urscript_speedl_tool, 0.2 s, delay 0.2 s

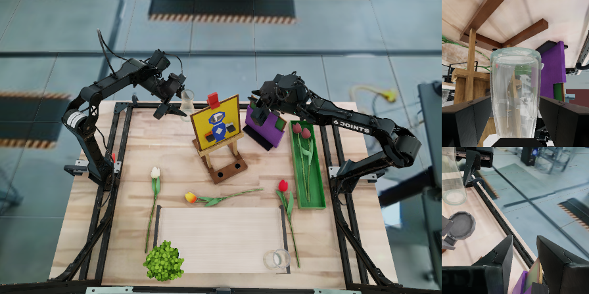R 113 789 568, -72 42 55, 54 -15 83, 23. L -128 843 551, 79 52 -34, 38 4 93, 53. Camera 1040, 0 91 42, 100 0 0

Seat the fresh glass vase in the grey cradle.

speedl(in_tool([0.000, 0.000, 0.000, 0.00, 0.00, 0.00]), a=5) # right
rq_move(179) # right
speedl(in_tool([-0.063, 0.050, 0.088, 0.28, -0.02, 0.39]), a=5) # left
rq_move(159) # left
